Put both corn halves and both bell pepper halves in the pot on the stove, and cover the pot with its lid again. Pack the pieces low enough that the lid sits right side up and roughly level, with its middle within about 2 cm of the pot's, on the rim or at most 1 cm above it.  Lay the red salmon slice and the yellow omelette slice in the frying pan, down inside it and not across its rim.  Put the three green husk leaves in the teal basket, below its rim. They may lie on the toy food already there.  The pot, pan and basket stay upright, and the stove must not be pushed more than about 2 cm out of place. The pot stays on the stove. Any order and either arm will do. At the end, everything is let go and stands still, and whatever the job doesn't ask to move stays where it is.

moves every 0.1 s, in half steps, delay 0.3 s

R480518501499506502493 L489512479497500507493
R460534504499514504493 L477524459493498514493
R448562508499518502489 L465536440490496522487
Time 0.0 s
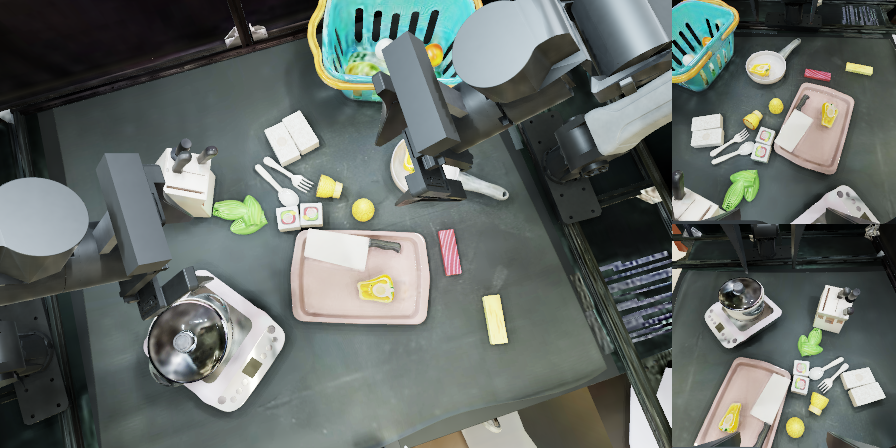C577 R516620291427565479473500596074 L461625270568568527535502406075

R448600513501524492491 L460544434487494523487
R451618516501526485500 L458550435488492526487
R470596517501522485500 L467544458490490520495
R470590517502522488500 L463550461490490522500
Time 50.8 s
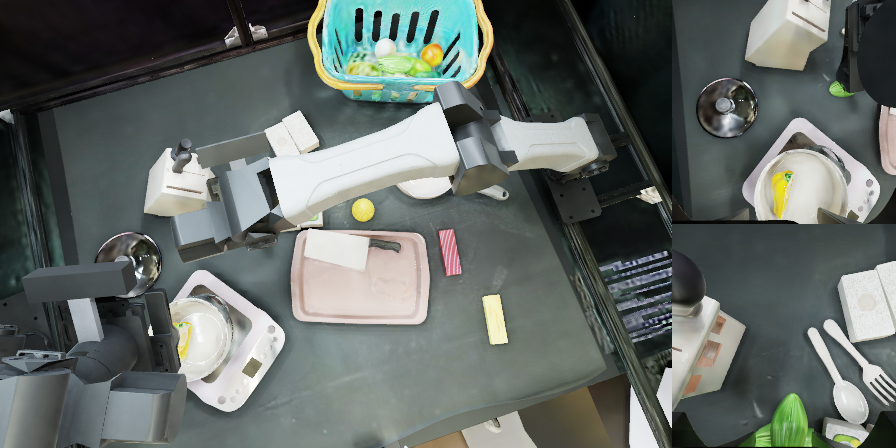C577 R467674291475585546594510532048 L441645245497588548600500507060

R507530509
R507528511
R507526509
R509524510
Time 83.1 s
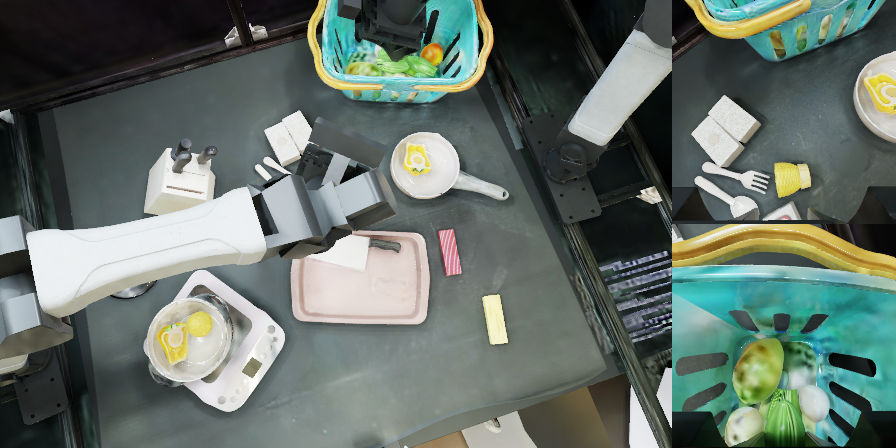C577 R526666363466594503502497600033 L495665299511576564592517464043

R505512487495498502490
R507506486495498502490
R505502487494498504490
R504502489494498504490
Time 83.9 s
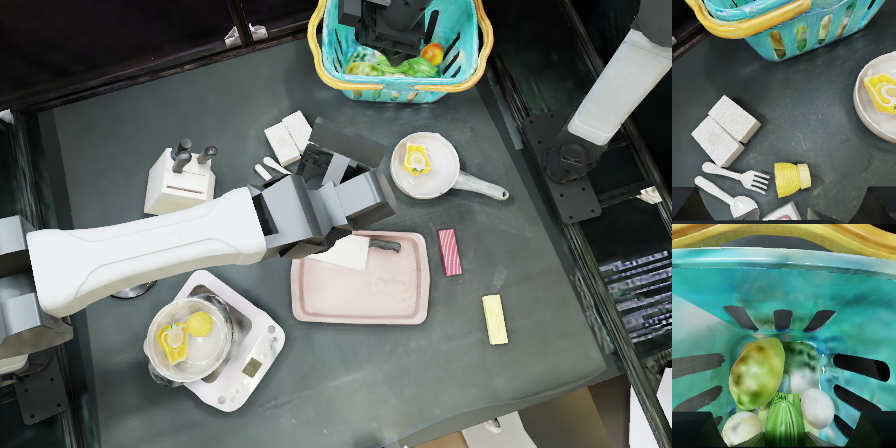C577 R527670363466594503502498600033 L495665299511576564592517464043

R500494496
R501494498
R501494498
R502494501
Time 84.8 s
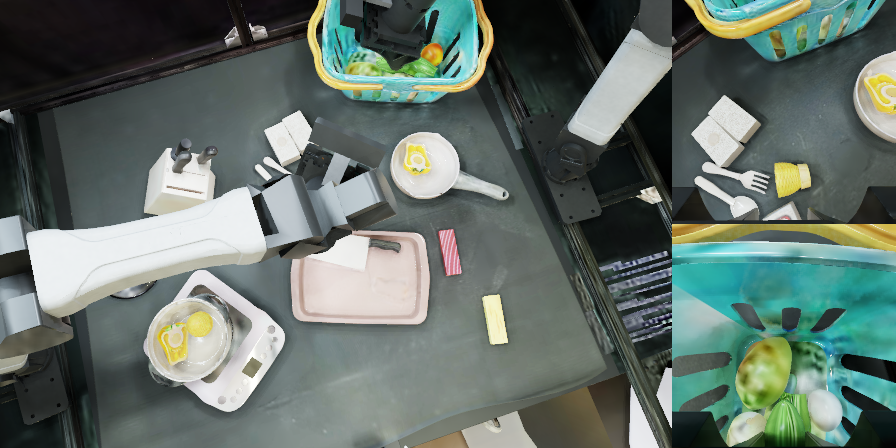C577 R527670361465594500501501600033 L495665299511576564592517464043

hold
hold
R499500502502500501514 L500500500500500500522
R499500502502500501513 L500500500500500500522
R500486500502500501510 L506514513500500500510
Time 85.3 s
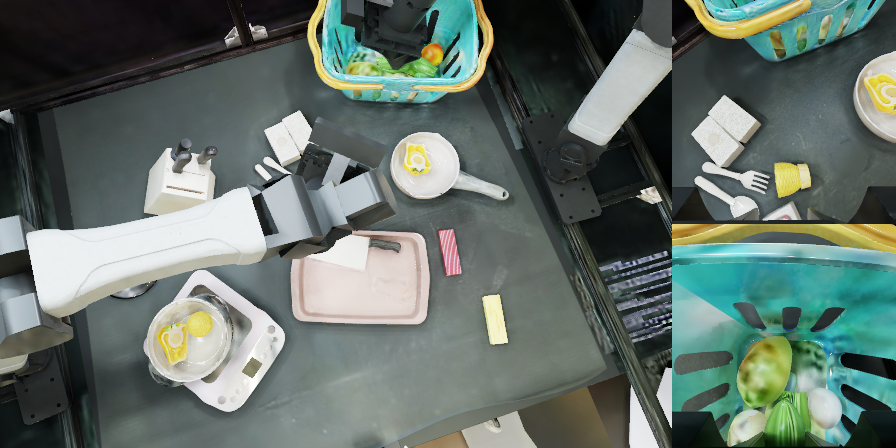C577 R527669361465594500501500600033 L495665299511576564592517464043

R500472500 L512528524
R497450501 L512538530
R488430508 L507542528
R477408517507500509500 L504536518
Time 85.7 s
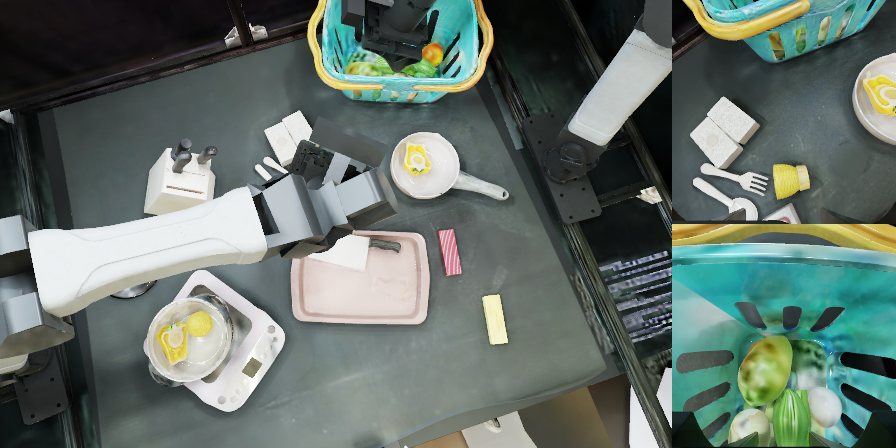C577 R528669361466594500501501600044 L496665300511575565592517465065

R476396519507500509500 L506528513
R477412517507500509500 L507520505
R479422516507500509500 L506518502
R483430511506500507500 L504520501
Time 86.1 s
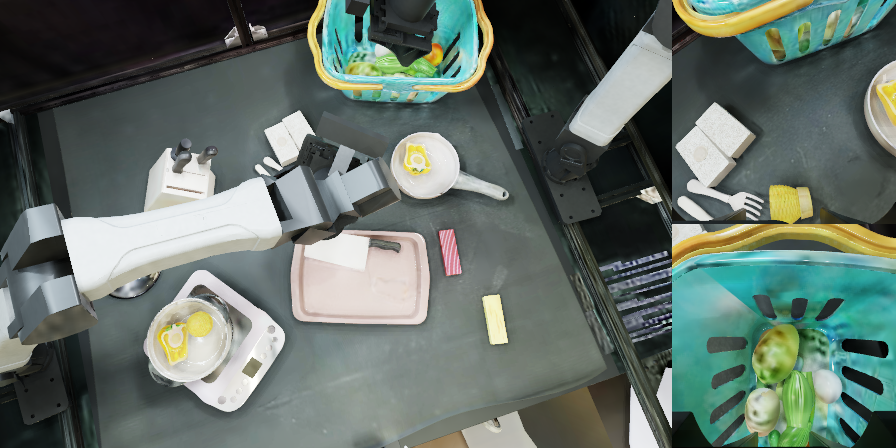C577 R530662359469595497501503600044 L497671304510575565592518466065

R485434512506500507500 L501520503
R482446515505500508500 L502516501
R482454513506500507500 L498516499
R486458510504500506500 L499518497
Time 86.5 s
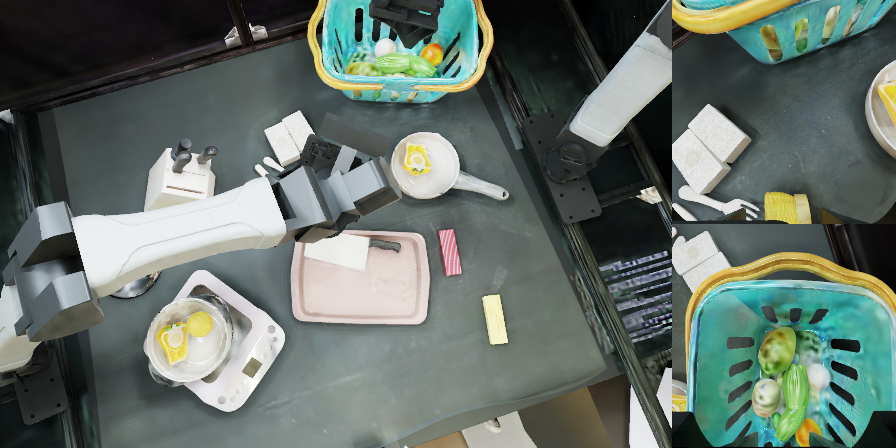C577 R529649360468595498501503600044 L498674306510575566592517465065

R486460510504500506500 L497520497
R486466510504500506500 L495522496
R486470510504500506500 L495520496
R486470510504500506500 L493522495494502504500
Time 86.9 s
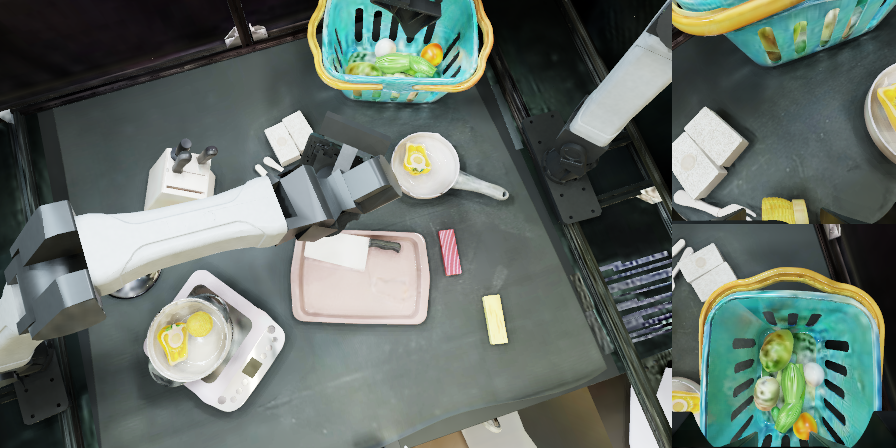C577 R529643360467594499501502600044 L499675307511574566592517465065

R486468510505500504500 L493524495494502504500
R486472510 L493524495496502505500
R485480512 L495518496
R486488510 L496514494
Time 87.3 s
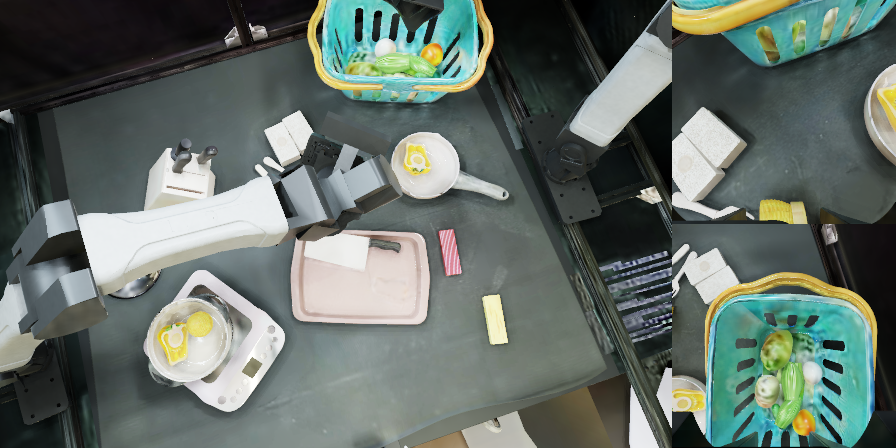C577 R529640360467594499501502600044 L499675307511574566592516465065

R486490508 L496512494
R486490508 L496512494
R486490508 L496512494
R489494507 L496512494
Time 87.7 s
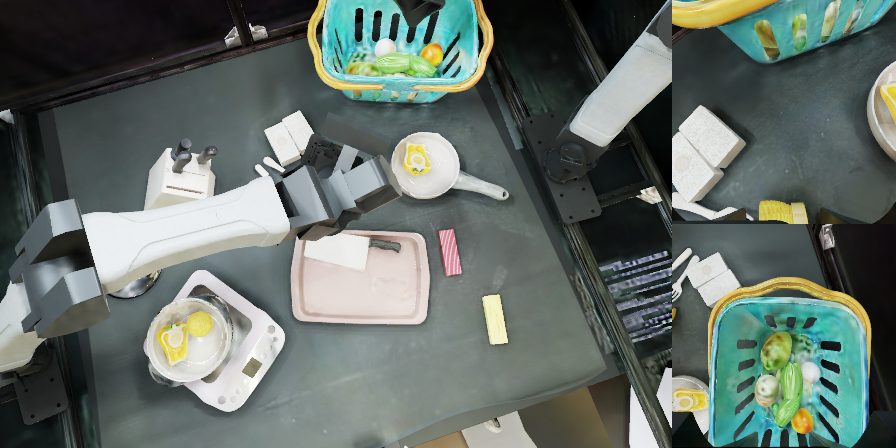C577 R529638360466594499501501600044 L499677307511575565592517465065

R494502504 L496510494
R497508503 L495508496
R497508501 L495508496
R499504502 L495506496
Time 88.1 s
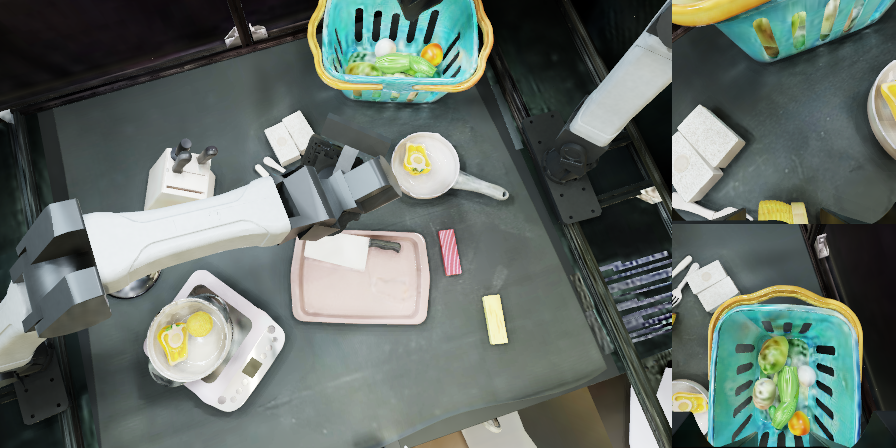C577 R527636361464593501501499600044 L499677307511575565592517465065

L494506498
L494506498
L496504499
hold
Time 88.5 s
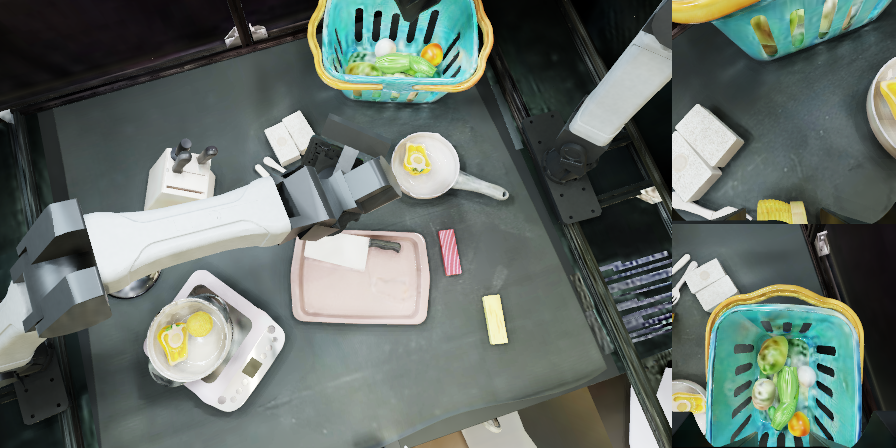C577 R527637362465594500501500600044 L499677307511575565592517464065

hold
hold
R500500500499500502523 L500498500501500498493
R500500500500500500523 L500498500501500498493
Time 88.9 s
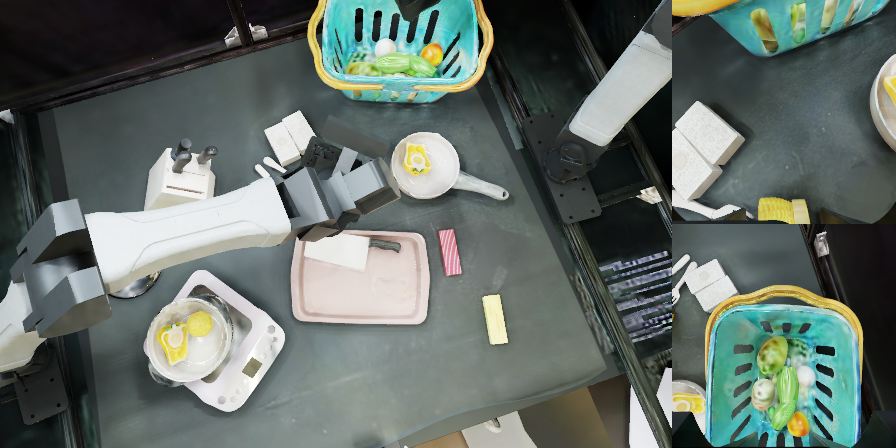C577 R527637362465594501501500600044 L498678306510576564592518464065

R501500498500500500510 L498498499500500500487
L502492501501500498487
L502492501499500497487
L502492501499500497487
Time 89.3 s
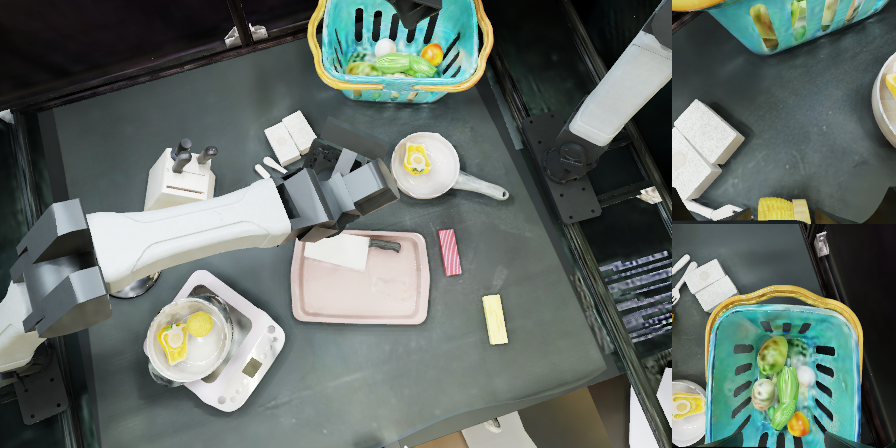C577 R527637362465594501501500600070 L498679306510576564592518464056

L502492501501500498487
L502494501501500498487
L502494501499500497487
L502494501499500497493
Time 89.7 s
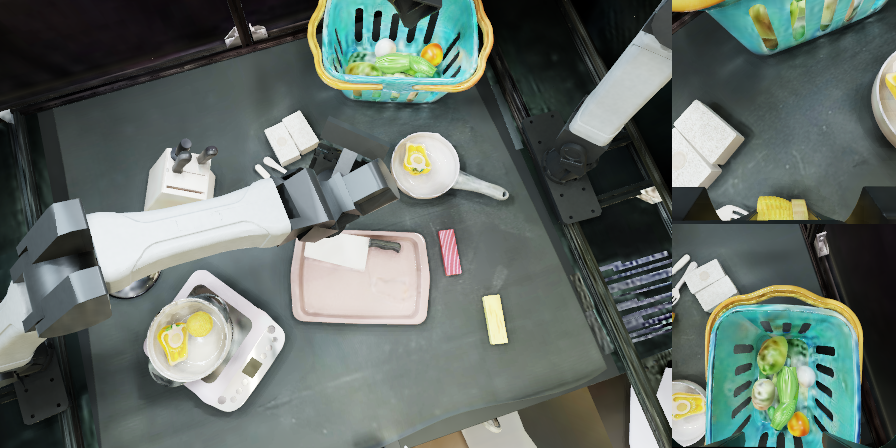C577 R527637362465594501501500600067 L498679306510576564591518464037

L503494499499500497493
L503494499499500497493
L502494501
L503494499
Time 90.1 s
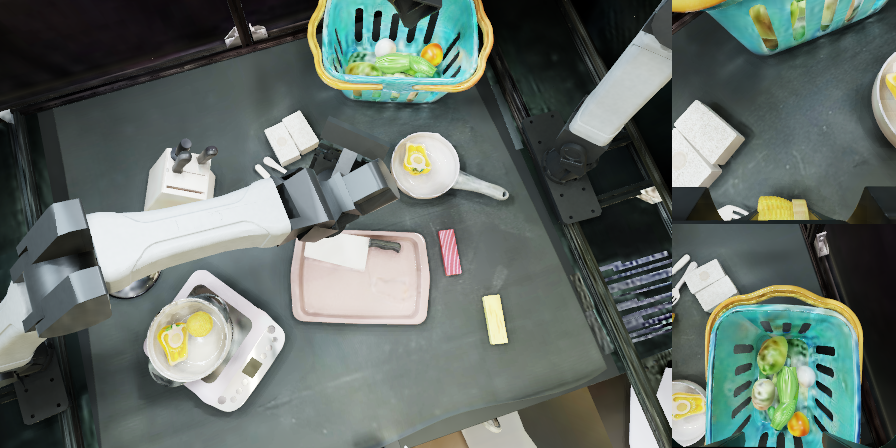C577 R527637362465594501501500600067 L498679306510576564591518464037

L502494501
L502494501
L502494501
L502494501
L502494501
L503494499
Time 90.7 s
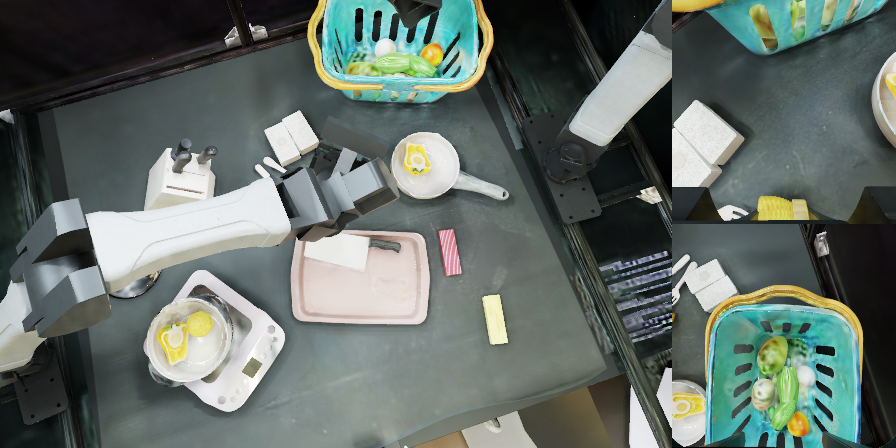C577 R527637362465594501501500600067 L498679306510576564592518464037

L503494499
L503494499
L502494501
L502494501
L502494501
L503496499
L502496501
R492494476 L502484501
R484486451 L502472501
R478482426 L506458502
R477478413 L512444507504498495490
R483478413498506499500 L517432511507498494490
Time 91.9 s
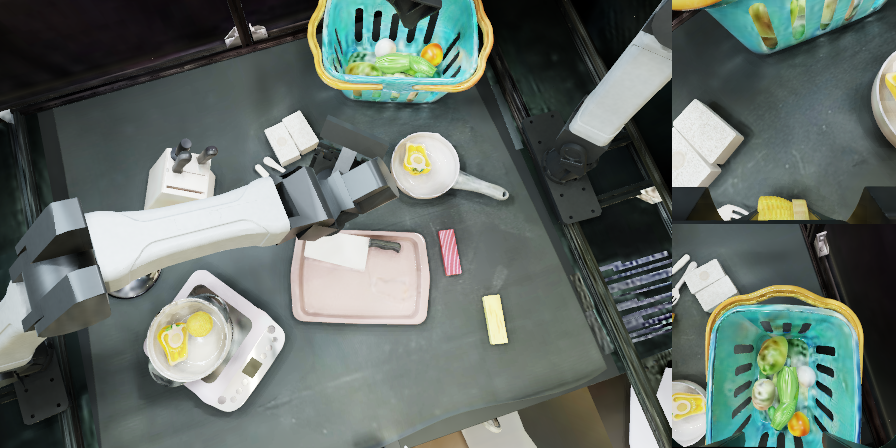C577 R526637361465594501501499600067 L497679306510577563591518464037

R492488414497508497500 L511426500507500492490
R496498413497510497500 L503420491508500490490
R499504412498510499500 L496414482509500493490
R500504438498510499500 L494436483508500496490
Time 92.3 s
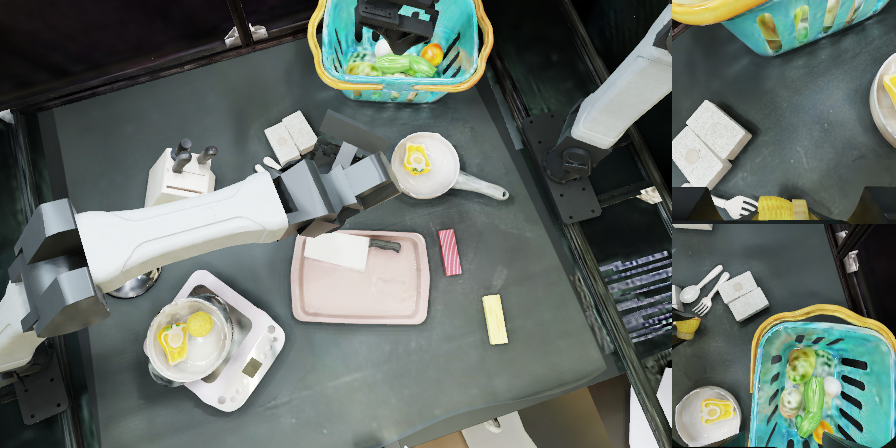C577 R522634347464593500498499600067 L497674305509578562591519464036

R506516445500510500500 L491464478504512500490
R512532445500510500500 L484486473502520505490
R519542430500508500500 L474496467500530511490
R514528450500506500500 L482498474500526511490
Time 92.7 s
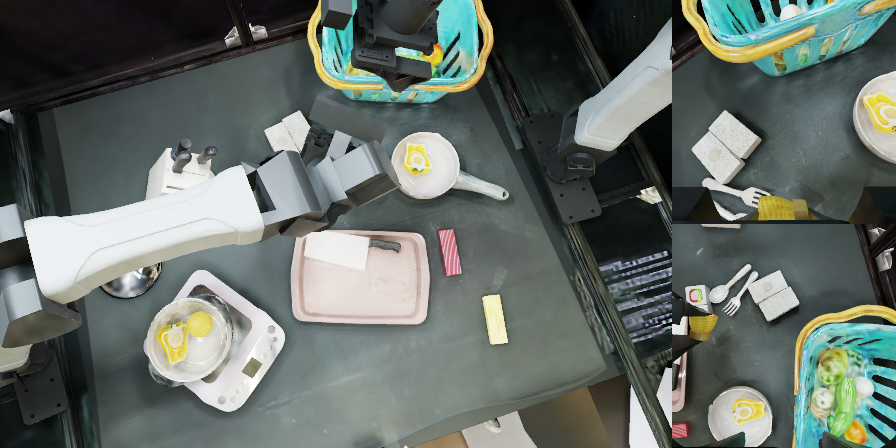C577 R521634334466594499499500600067 L497661304514576564592513464036

R520536463500508500500 L485496471500528511490
R526548471499508502500 L484496468501530509490
R539564465499506497500 L477496464500536511490
R529548473 L483498470501530509490
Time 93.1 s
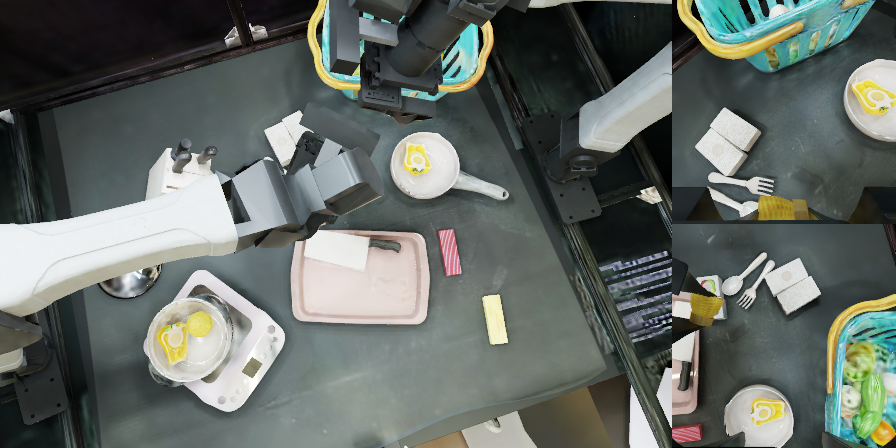C577 R524640325466594500500500600067 L494659300520577561588514455036

R528548481 L482496468501532509490
R529556485 L477500464500536511490
R535556485499504497500 L475502463500536513490
R537560486 L476498457500542511490
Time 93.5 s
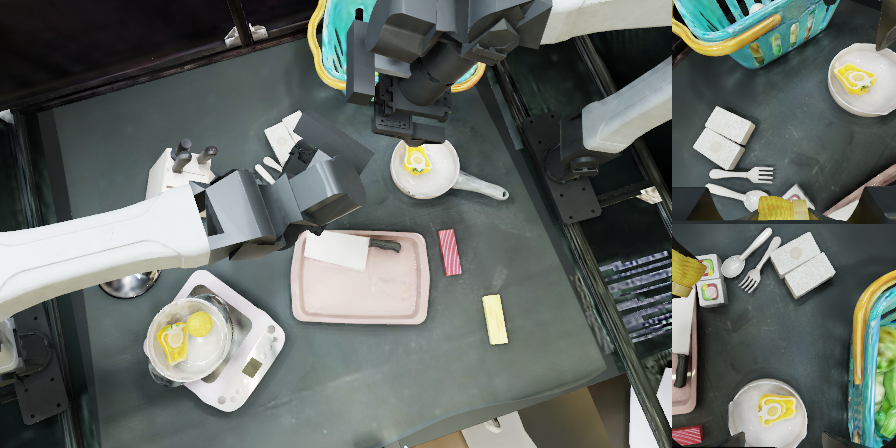C577 R529650321467594501502500600067 L491657296527577557581514443036

R535560487 L471496451500548511490
R534552489 L465496444498554510490
R529542491 L466496443498558510490
R515524495 L468498443498558510490
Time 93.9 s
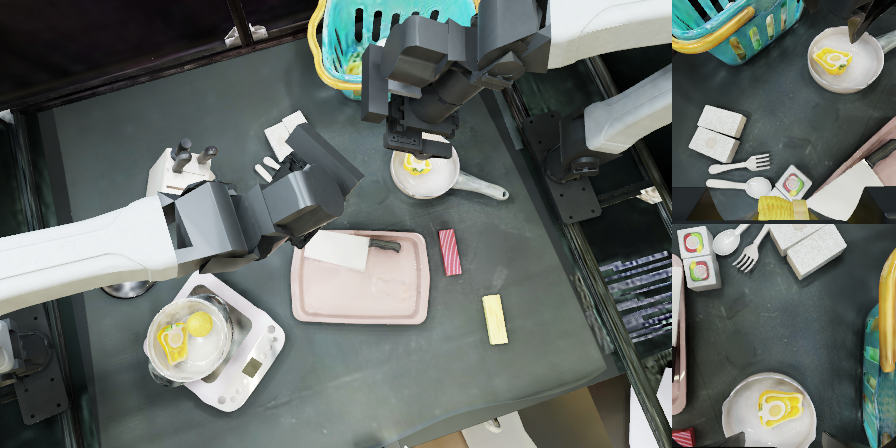C577 R535660319467595501503500600067 L487656290534579551571514431036

R508514495500500500500 L467500441500558513490
R501506496 L468502441500560513490
R498502495 L467502441500560511490
R498502495 L465504440498560512490
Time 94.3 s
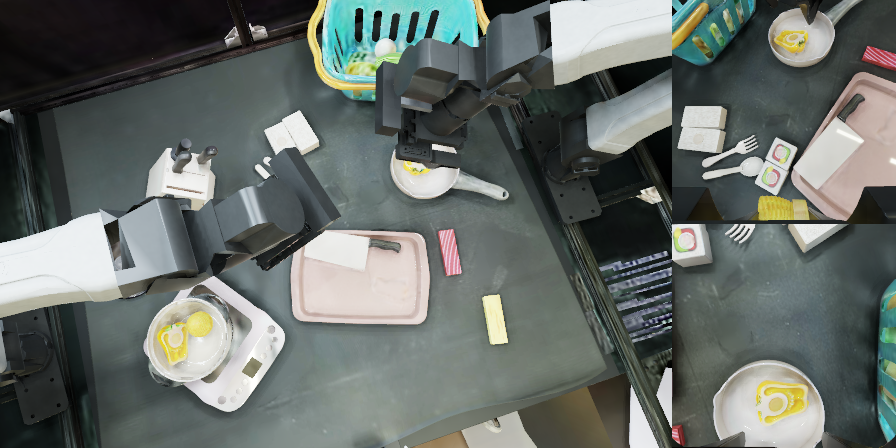C577 R539666318469595501504500600067 L481652282545581539551513415036

R498502495 L461506439498558512490
R498502495 L463506439498558510490
L461508439498560510490
L462508441498560510490
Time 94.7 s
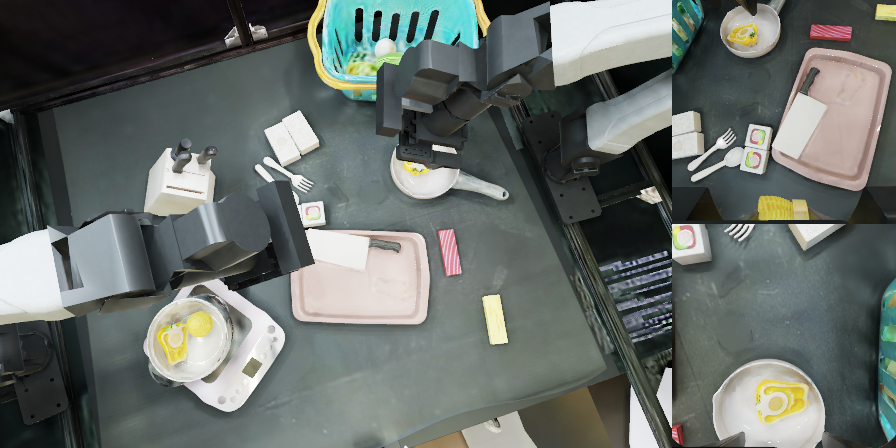C577 R539666318468595501504500600067 L476650274551582525526512404036

L462510441498560510490
L462512441498560510490
L463514439499560508490
L463516439499558508490
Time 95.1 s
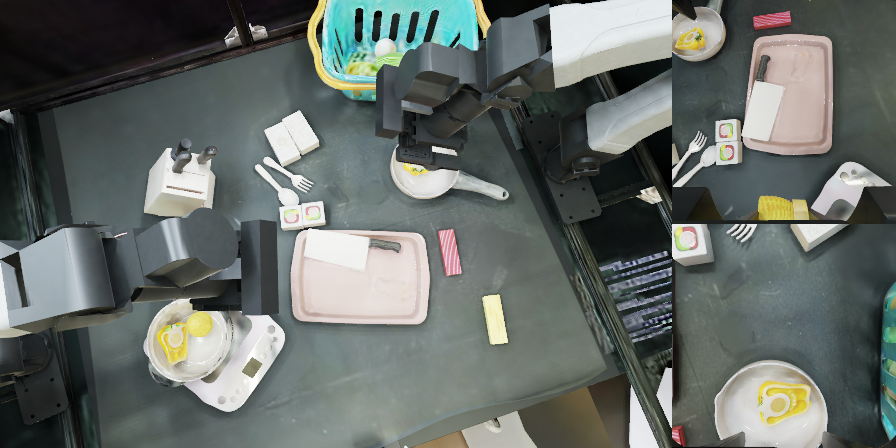C577 R539667318468595501504500600067 L470648265554584508499510400036

L462516441499558508490
L461518443499558508490
L463520444500558506490
L463522446500556506490
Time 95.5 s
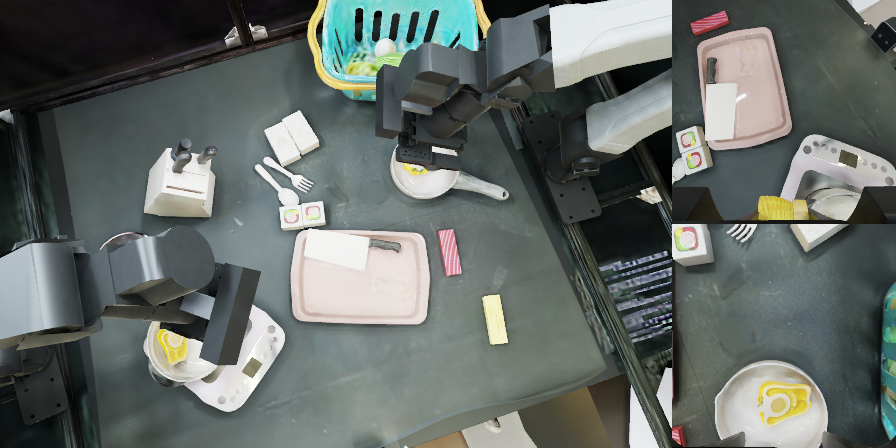C577 R539667318468595501504500600067 L463647255551585491472507404036

L467524451500552506490
L475522463500542504490
L479524471500536504490
L479524475500532504490
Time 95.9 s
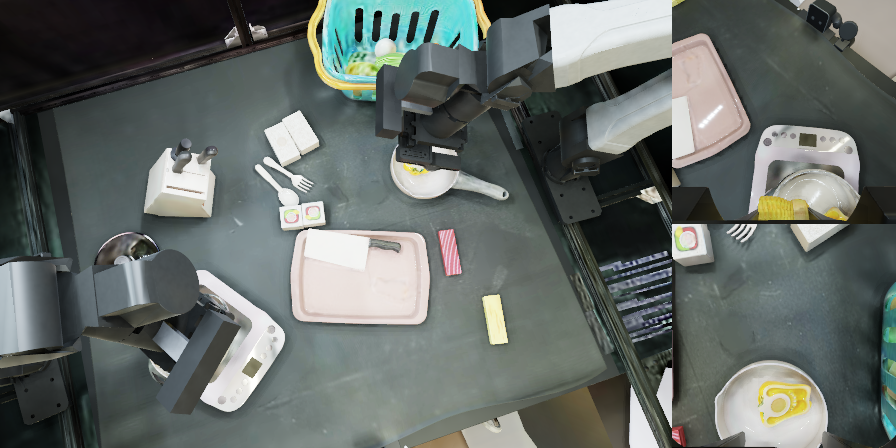C577 R539667318468595501504500600067 L458648248546586478451504413036

L481524478502528505490
L485522484502522505490
L486522486502518505490
L484522486502518507490
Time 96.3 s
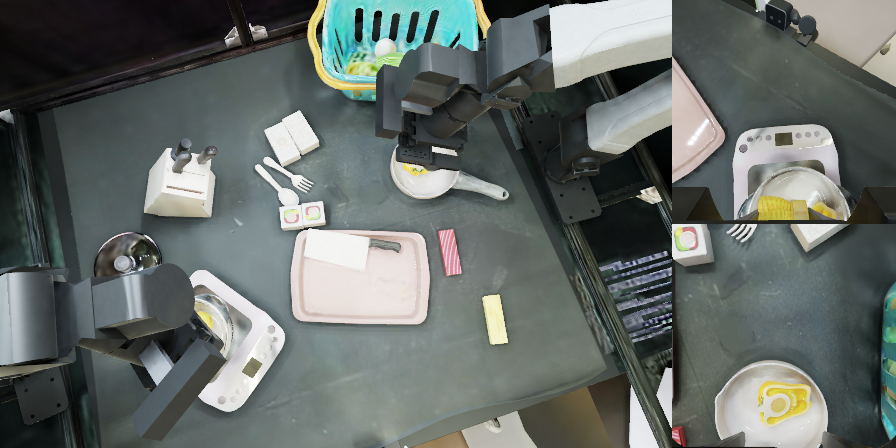C577 R539667318468595501504500600067 L455649242540586469436502423036

L482524485502520507490
L485522488502516505490
L486522491502514505490
L486520491502514505490
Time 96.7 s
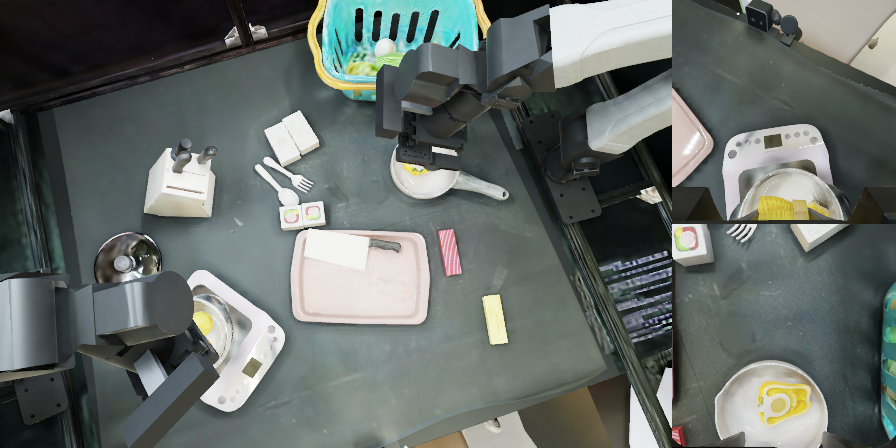C577 R539667318468595501504500600067 L453650240537586464429501429036

L488520493502512505490
L489520496504510506490
L491518497504506506490
L492518499504506506490
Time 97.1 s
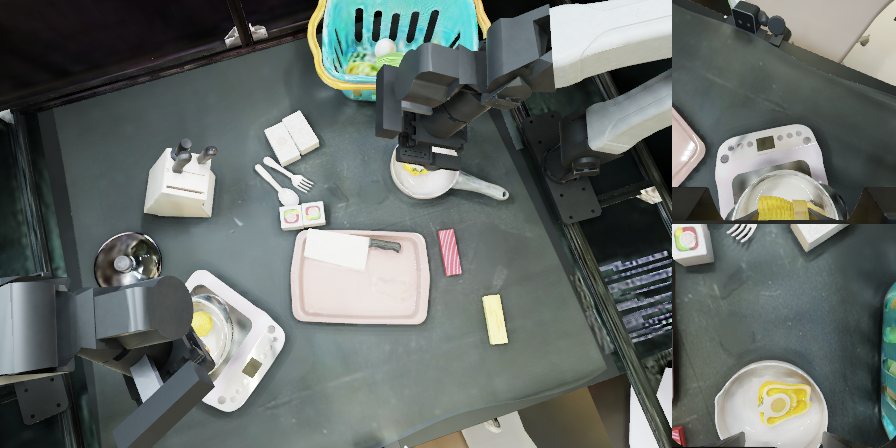C577 R539667318468595501504500600067 L452650238536585462426501433036

L492518499504504508490
L491518501504504508490
L493516502504504506490
L497516503502502505490
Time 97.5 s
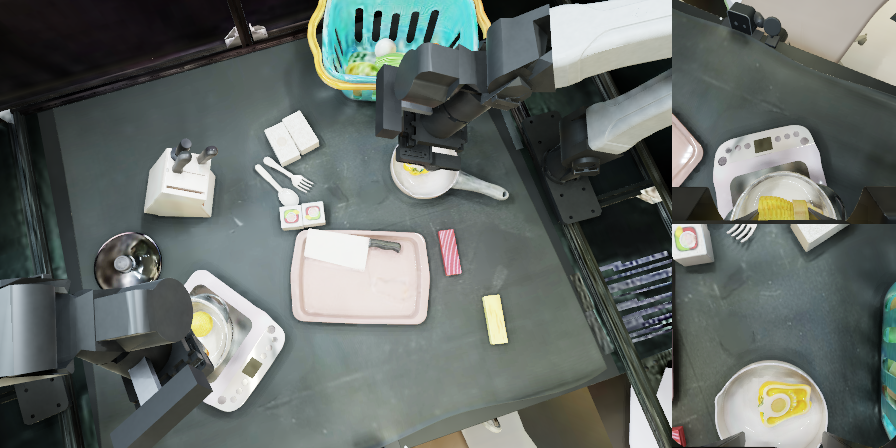C577 R539667318468595501504500600067 L452650238535585461425501434036

L499512504
L499510504
L499508504
L499504502
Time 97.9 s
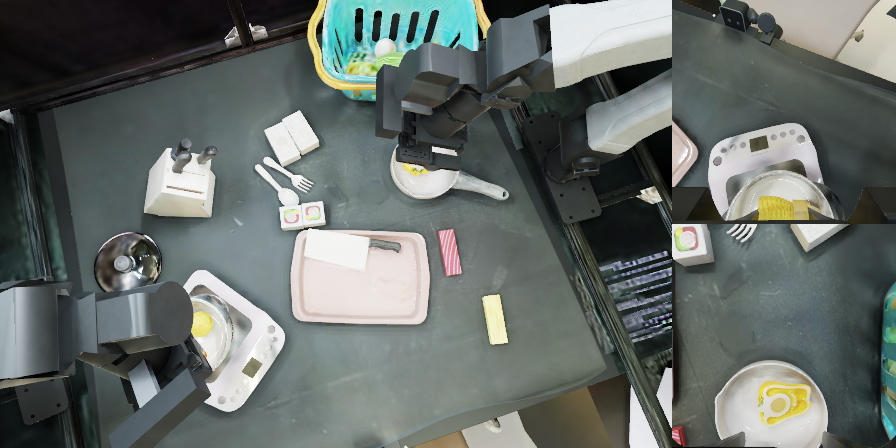C577 R539667318468595501504500600067 L451651237533586461424500435036

hold
hold
hold
hold
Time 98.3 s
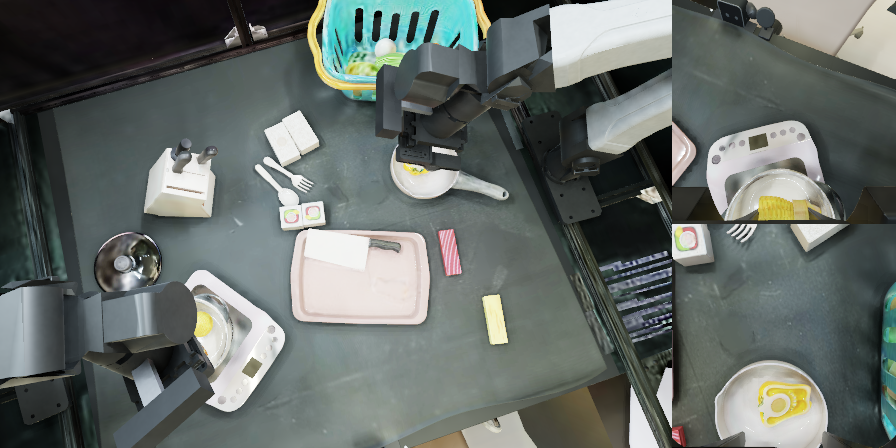C577 R539667318468595501504500600067 L451652238532587462424500435036

R493514502 L502512501
R487530501 L503522499
R489540500 L503536499
R496546500498498493500 L503538499
R498542499500498494500 L503538499
R498536499 L503532499
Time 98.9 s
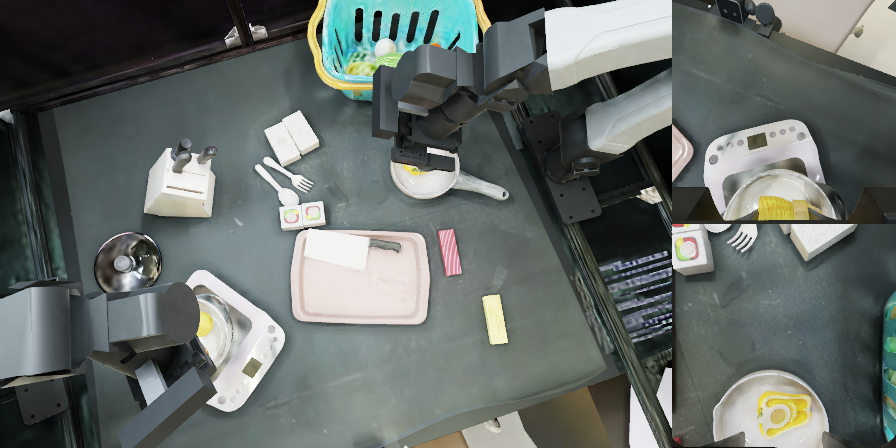C577 R537668318465594501504500600067 L451654238532587462424499435036

R503526499 L503520499
R502522501 L503516499
R500520500 L504514500
R502520501 L504516500
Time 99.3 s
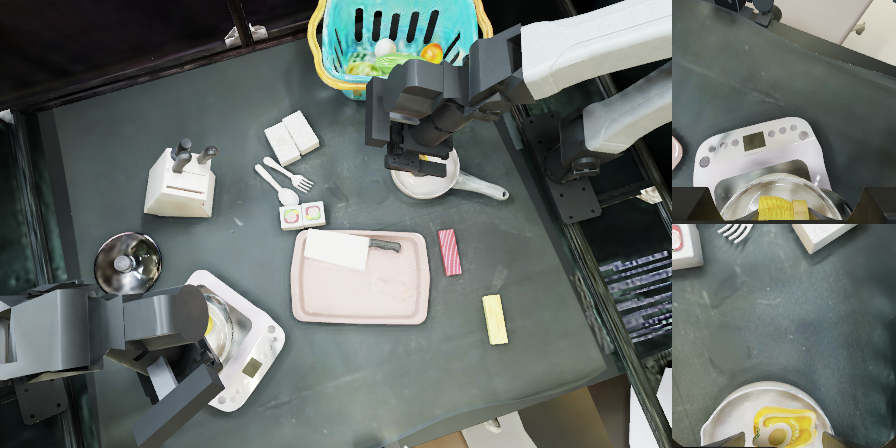C577 R536674318466594501504500600067 L451661238531587462424499435036

R504520501 L503516499
R504520501 L504516500
R502516501 L504510500
R504514501 L504508500
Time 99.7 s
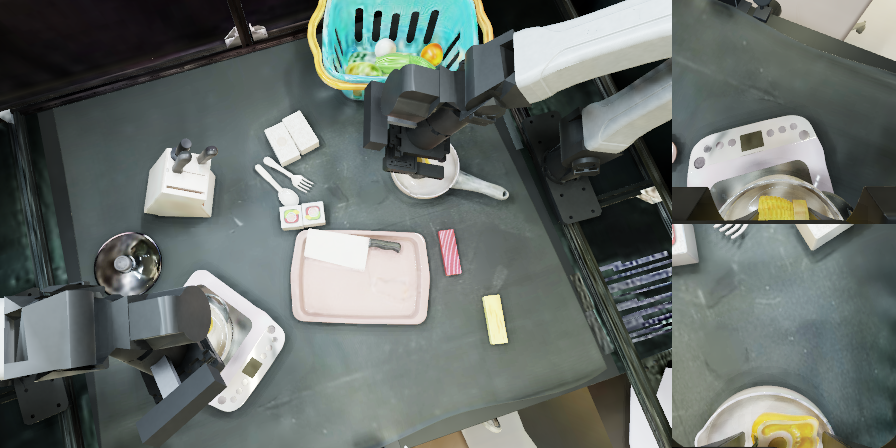C577 R535677318467594501503500600067 L451663238531587462424499435036

R504512501 L504506500
R504510501 L504504500
R504508501 L504504500
R502508501 L506500500
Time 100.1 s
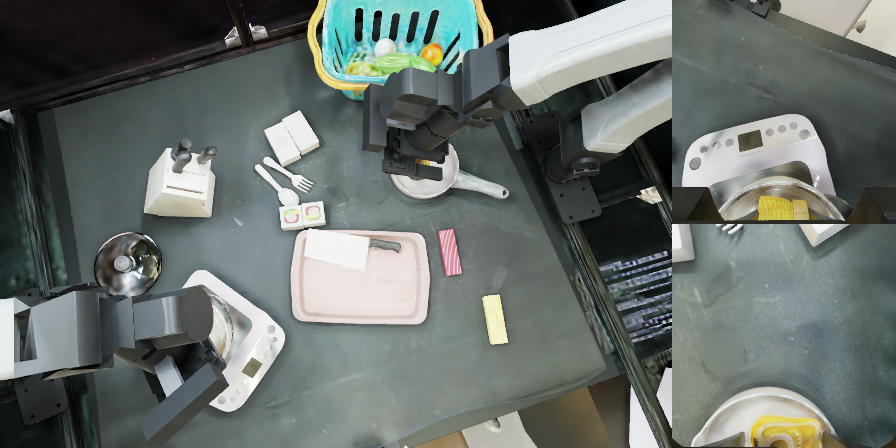C577 R535678318467594501503500600067 L451666238531587462424499435036

R502508501 L504500500
R502506501 L504500500
L504500500
L504498500
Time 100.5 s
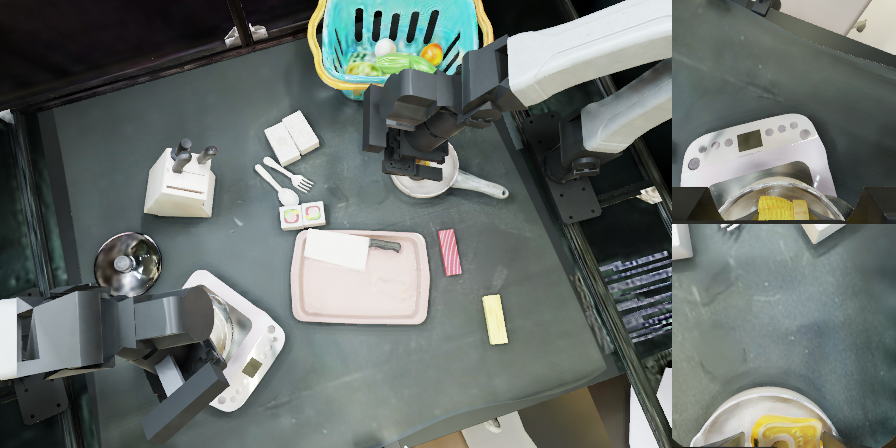C577 R535679318467595501503500600067 L451666238531587462424499435036

hold
hold
R502500501499500497493 L503498499501500498514
R500500500498500499493 L503498499500500500512
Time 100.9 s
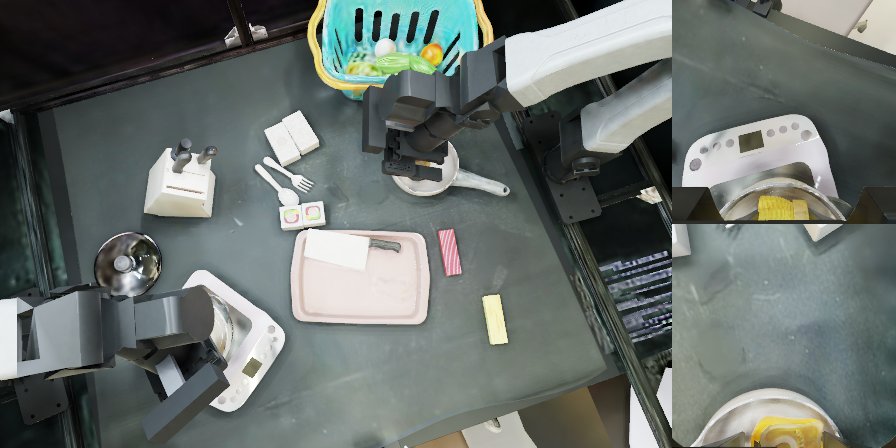C577 R536679318468595501503500600067 L451666238532587462424499435036

R500498500500500500487 L501498498500500500509
R500498500500500500487
R500498500500500500487
R498498499500502500487
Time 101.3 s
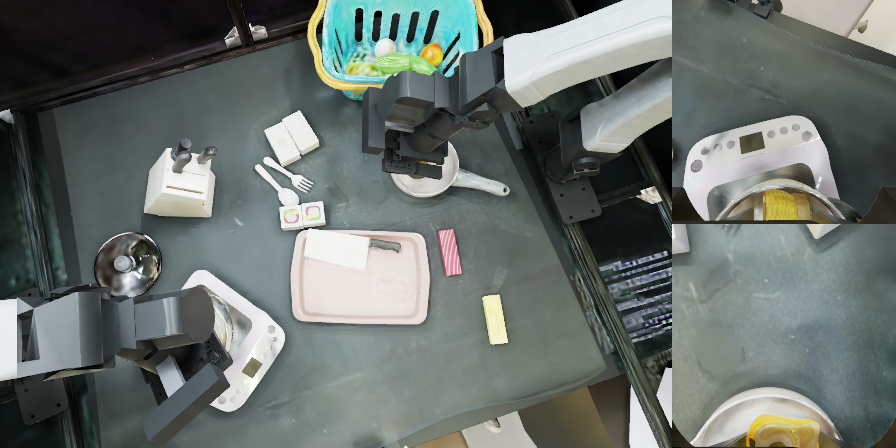C577 R536680318468595501503500600058 L451666238532587462424500435048

R498498499500502500487
R498498499500500500493
R498496499500500500493
R498498499499500502493
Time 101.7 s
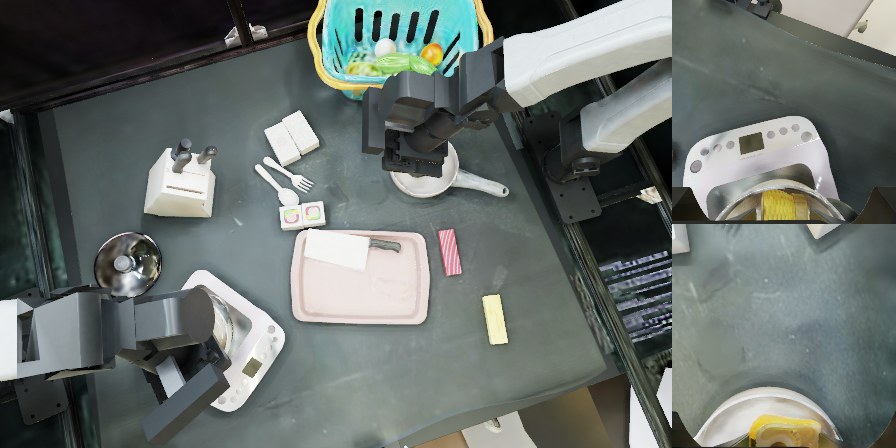C577 R536680318468595501503500600053 L451666237532587462424500436047

hold
hold
R498486499 L500488500
R498472499 L500476500
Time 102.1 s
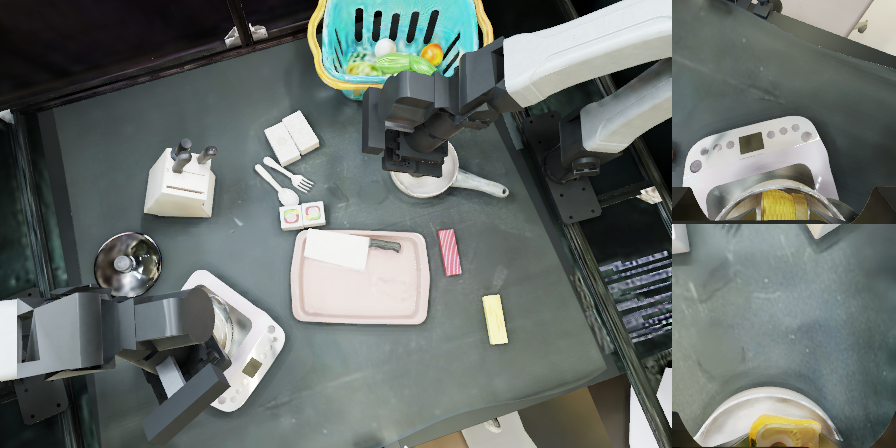C577 R536680318469595501503500600053 L451666237532587462424500435047

R496452500 L506454502
R483432500499502508490 L518430504501500492500
R457412490501502515490 L520404510503500486500
R443404481501502515490 L515388516504500484500
R430414465501500522490 L498406535507500486500
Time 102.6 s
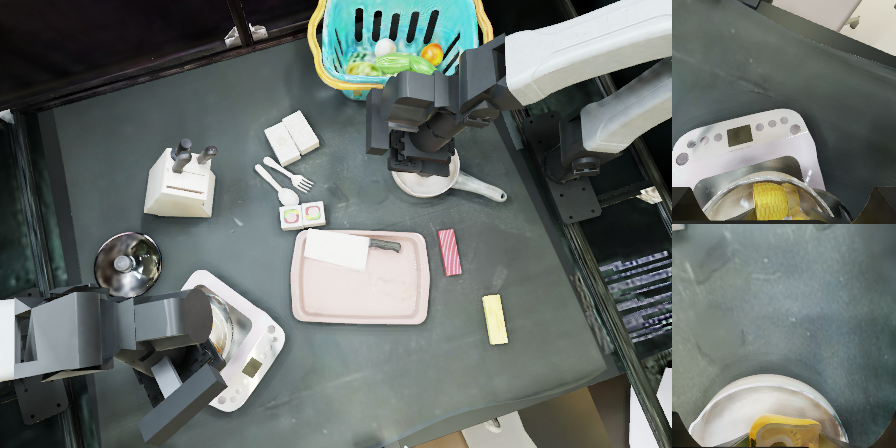C577 R539678318475597501503500600053 L448665237526588461424494435047

R424428457499502525490 L483428551509500486500
R428440452500502523490 L466450562512500492500
R448458468498504516490 L480462548512504490500
R446464467499504515490 L483478551513506488500
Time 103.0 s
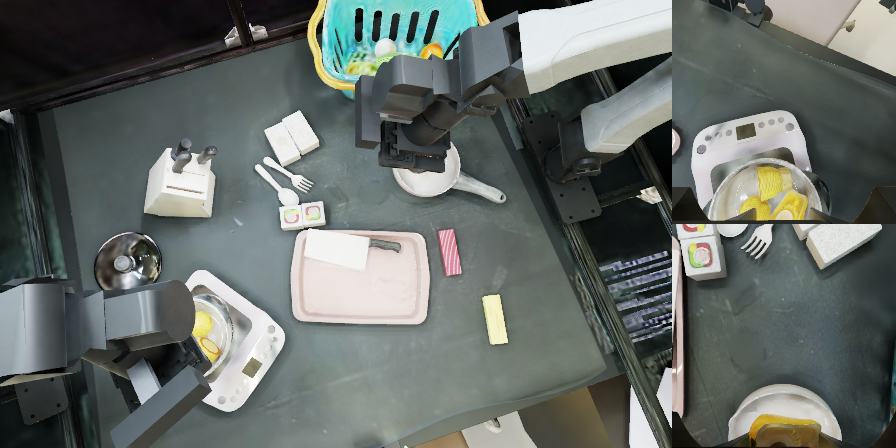C577 R533667315471596500501500600052 L447653238526588461424494435047

R441464463500504517490 L472492558512506490500
R429458450499502521490 L456506567513504494500
R442464461499502519490 L463510548512506496500
R437464464499504521490 L456520543510508502500
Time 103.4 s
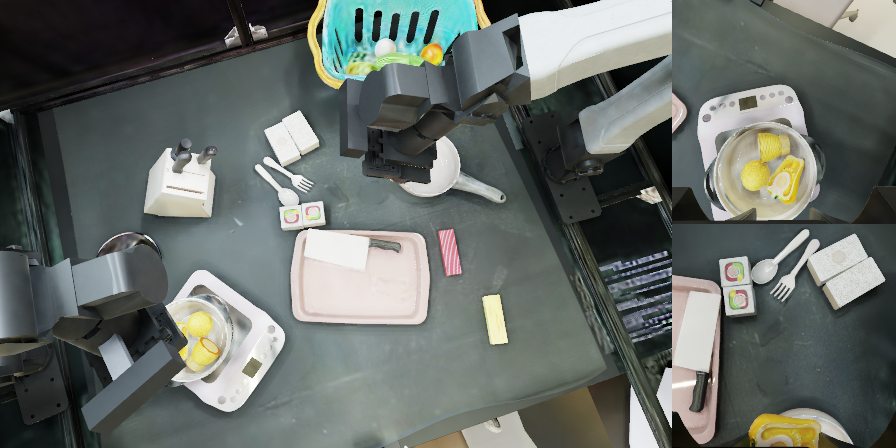C577 R524660308462592499499501600052 L440649246525590465426495433047

R432462460499504521490 L450526550510508502500
R421458449498502523490 L438532558511506504500
R438462460497502520490 L454524545510508502500
R438466460497502520490 L457522542511510500500
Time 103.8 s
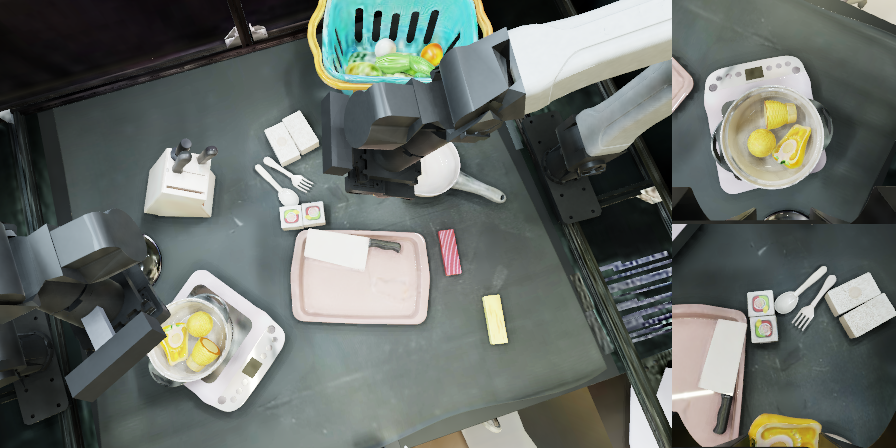C577 R517656302456590498497501600052 L434651253525592469426498433047

R432470458499502521490 L454524545511508500500
R420468447498502523490 L444530552512506502500
R441472459497502518490 L460522539510508502500
R441474459497504518490 L467518532510510502500
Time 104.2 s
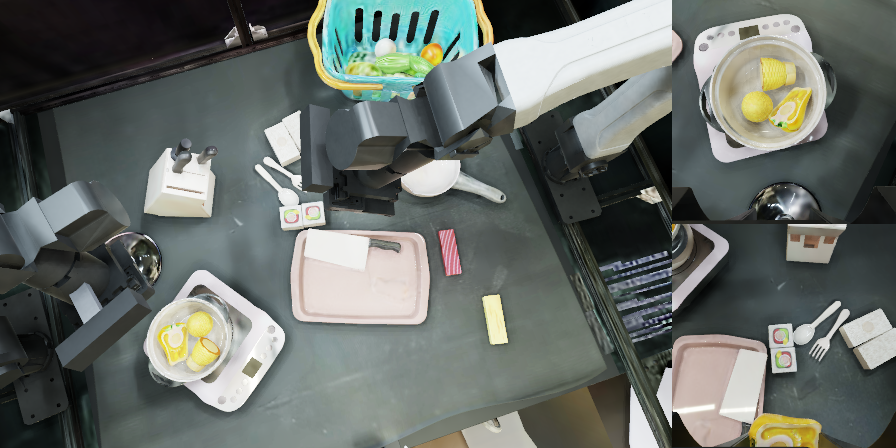C577 R508652295449586497496501600052 L426655261522593472426497433047

R431474455497502520490 L471518532508508501500
R418474444497502525490 L463524535508506501500
R439478458497502518490 L474518529506506500500
R443480459497502518490 L478516524506506500500
